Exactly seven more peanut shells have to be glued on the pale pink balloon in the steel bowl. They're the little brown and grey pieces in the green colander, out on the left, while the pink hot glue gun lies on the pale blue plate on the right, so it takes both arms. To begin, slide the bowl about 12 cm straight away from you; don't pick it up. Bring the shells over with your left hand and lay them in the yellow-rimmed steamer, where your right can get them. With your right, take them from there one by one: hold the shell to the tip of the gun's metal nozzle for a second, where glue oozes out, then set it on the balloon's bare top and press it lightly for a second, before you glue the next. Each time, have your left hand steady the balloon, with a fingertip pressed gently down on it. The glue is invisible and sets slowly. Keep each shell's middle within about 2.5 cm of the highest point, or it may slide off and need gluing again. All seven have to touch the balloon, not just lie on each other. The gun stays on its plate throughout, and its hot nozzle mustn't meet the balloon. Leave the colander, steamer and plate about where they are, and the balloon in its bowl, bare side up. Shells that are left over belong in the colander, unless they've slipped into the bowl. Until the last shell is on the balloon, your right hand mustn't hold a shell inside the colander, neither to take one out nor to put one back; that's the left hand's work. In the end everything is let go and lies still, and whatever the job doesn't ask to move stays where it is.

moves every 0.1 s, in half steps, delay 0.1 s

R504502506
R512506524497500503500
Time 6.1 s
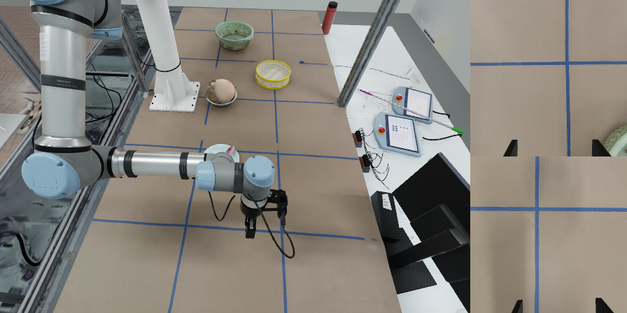C554 R515701323496600495494495400087 L549686745504600502490503401087

R523512555492498503500
R538520593487498506500
R551530637482496508500
R558540683477496508500
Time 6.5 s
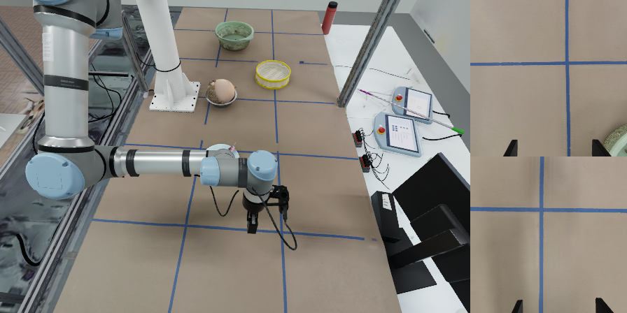C554 R518703330494599492495491401087 L549686745504600502490503401087

R557552728474494507500
R543542689480494503500
R534550722478494500500
R517556759478492496500
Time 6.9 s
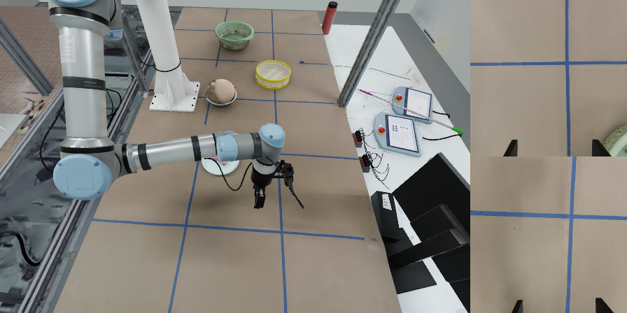C554 R523708351491598483497482402087 L549686745504600502490503401087

R510546713484494496500
R491552759483492493500
R465556796487492490500
R465544744490494492500
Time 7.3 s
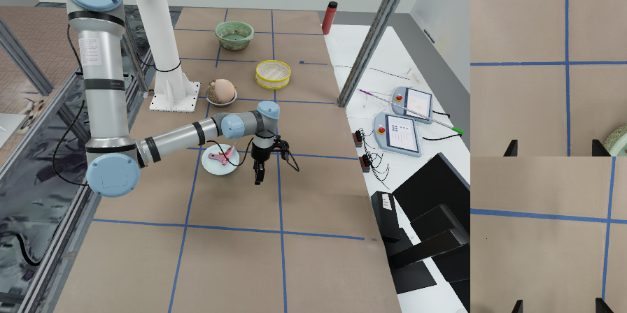C554 R525714379493597475499475403087 L549686745504600502490503401087

R436546784494492487500
R446532711497494490500
R416532753501494487500
R430522692502496490500
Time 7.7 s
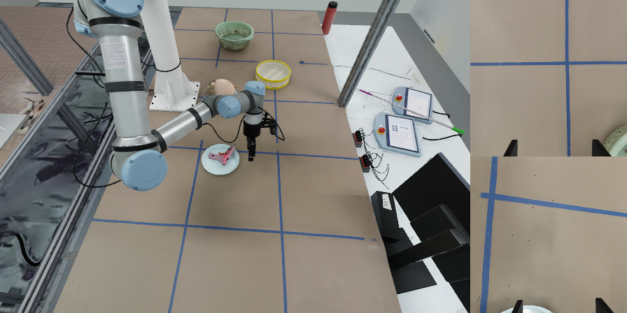C554 R518721413498596471501471404087 L549686745504600502490503401087

R395520740505496487500
R414514683506498490500
R377508726512498487500
R339500757516500487500
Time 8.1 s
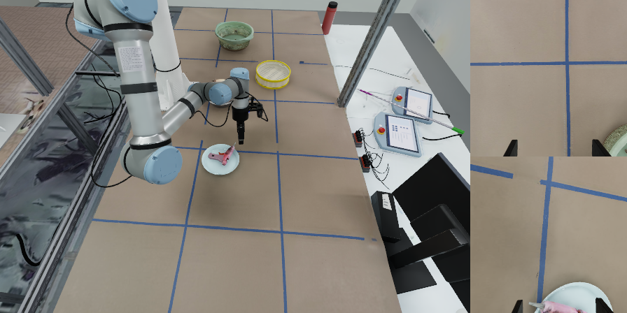C554 R507723439503596473501473404087 L549686745504600502490503401087

R364496711515500489500
R333486728520502488500
R374486665516502493500
R347474678520504493500
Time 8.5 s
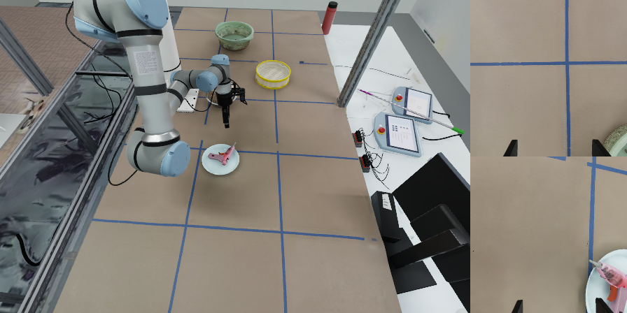C554 R489723466508598479500479402087 L549686745504600502490503401087

R328462683526506495500
R358466646521506496500
R346458647524508499500
R346452637524508499500
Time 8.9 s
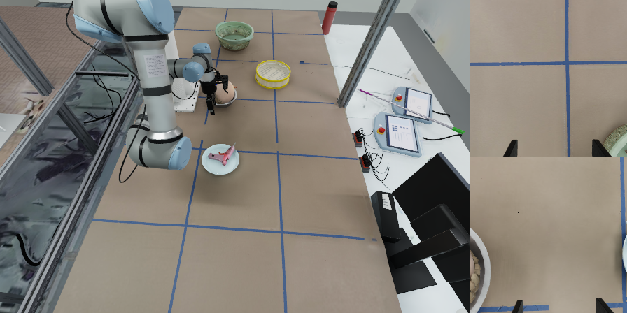C554 R474720483510599487498487401087 L549686745504600502490503401087

R350450627523510501500
R364450609521508502500
R394460581516508502500
R432472552512504503500
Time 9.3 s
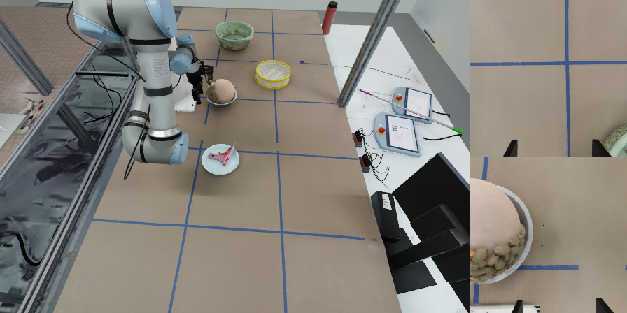C554 R456714498509599495494496400087 L549686745504600502490503401087

R460482531508504501500
R480490518
R490494509
R496496505
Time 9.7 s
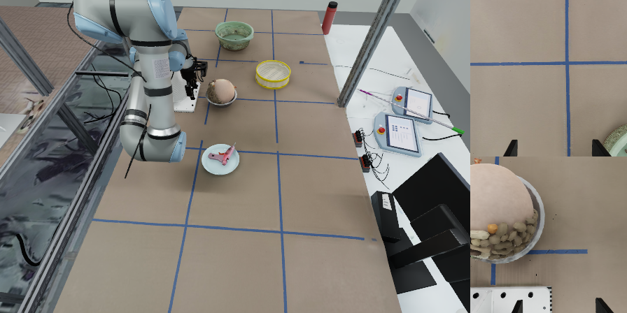C554 R449712503508600499492500400087 L549686745504600502490503401087

R499496504
hold
hold
hold
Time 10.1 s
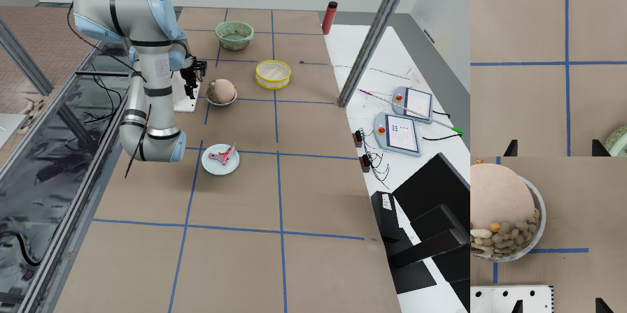C554 R449711504509600500492501400087 L549686745504600502490503401087

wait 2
R502484505
R503466510499498497500
R507442525497500486500
R513424538497500475500
R511436532498500478500
R507454525499500482500
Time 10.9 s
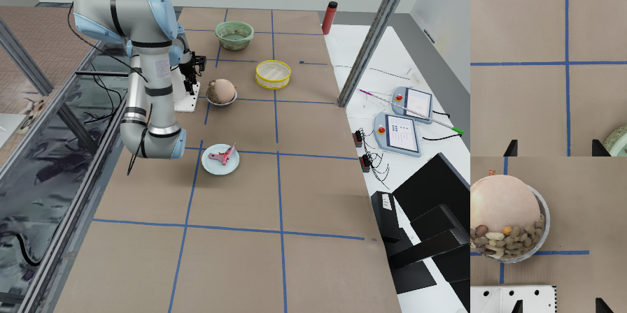C554 R450706506513599499492500400087 L549686745504600502490503401087

R506474513499500491500
R502486505
R501494503
hold
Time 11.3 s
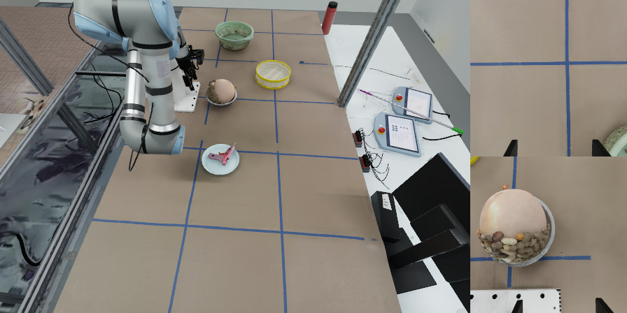C554 R451701508519598499492500400087 L549686745504600502490503401087

hold
hold
hold
hold
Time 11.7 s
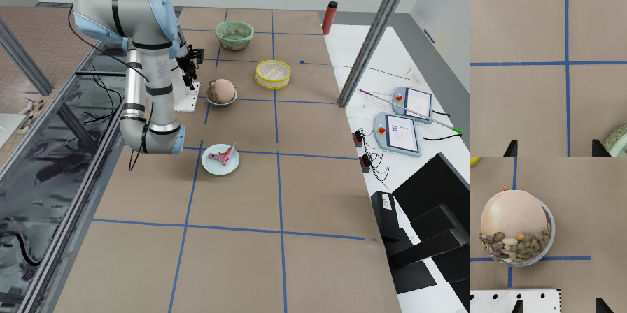C554 R451701509519598499492500400087 L549686745504600502490503401087

R502516512
R506552539
R513604576499500502500
R525652605499500504500
R534686619500500504500
R541692613500500506500
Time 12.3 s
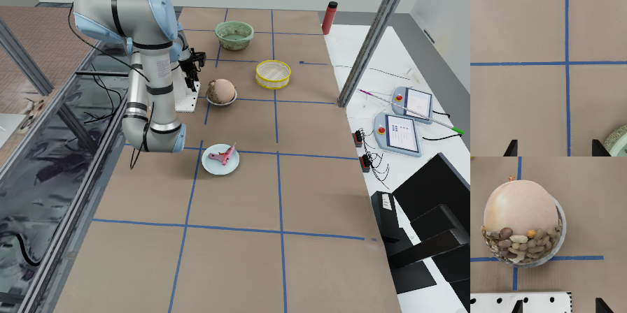C554 R452711516518598499492500400087 L549686745504600502490503401087

R537664590
R528616559
R519572533
R512538518
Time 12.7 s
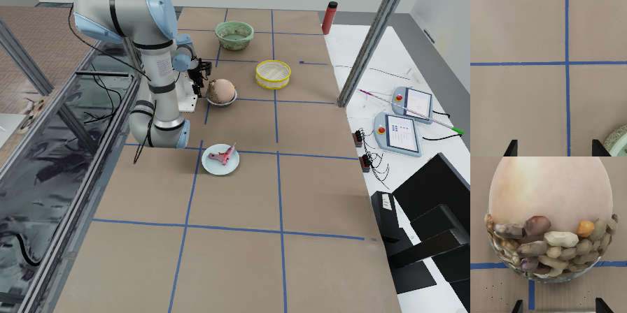C554 R456732528516599499492500400087 L549686745504600502490503401087

R507518509
R505508504
R504504501
hold
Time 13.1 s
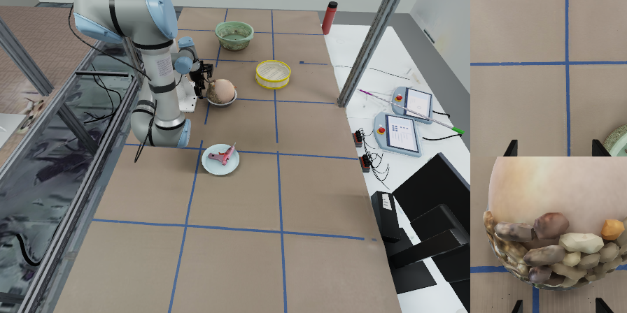C554 R457735530515599498492500400087 L549686745504600502490503401087

hold
hold
hold
hold
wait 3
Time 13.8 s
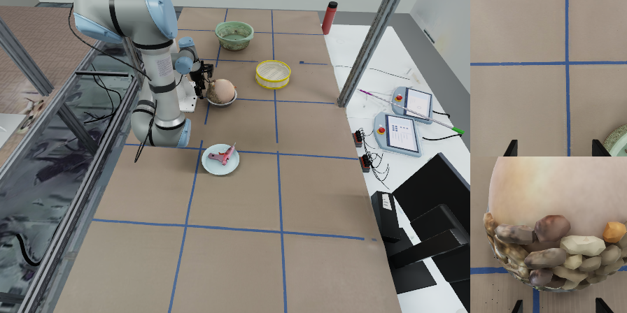C554 R457734530515599499492500400087 L549686745504600502490503401087

hold
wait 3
R504502500501500498472
R511502500500500496472
R517504500500500494472
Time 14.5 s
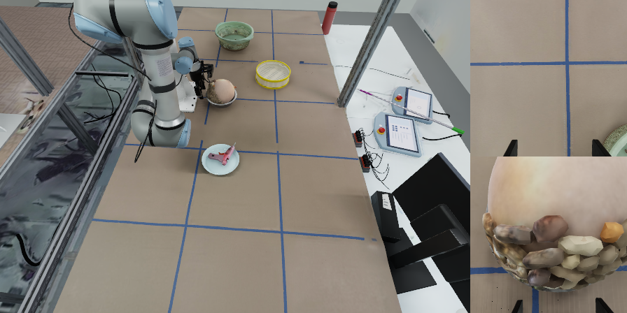C554 R457734529516599499492500400087 L549686745504600502490503401087

R522504500499500491490
R531504497499500487488
R538504498500500485500
R536502497500500485500
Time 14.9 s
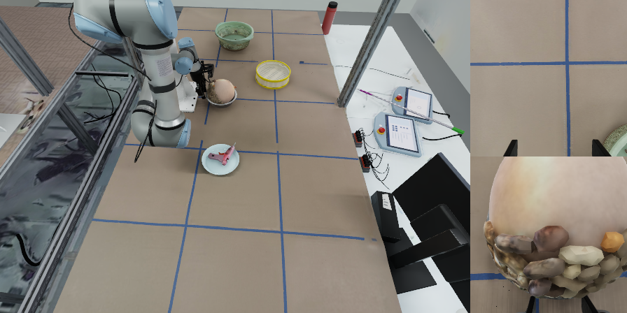C554 R460735529520598498492500400059 L549686745504600502490503401087

R540502497499500487500
R542502497499500487500
R545502496498500488500
R551500497499500487500
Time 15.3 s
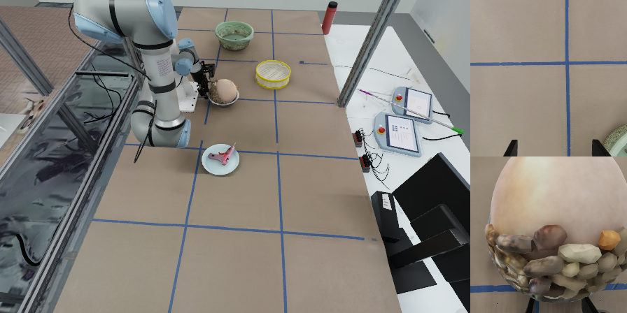C554 R465735529526597498492500400060 L549686745504600502490503401087

R553500496499500487500
R555498498499500487500
R555498496498500488500
R553498497500500489500
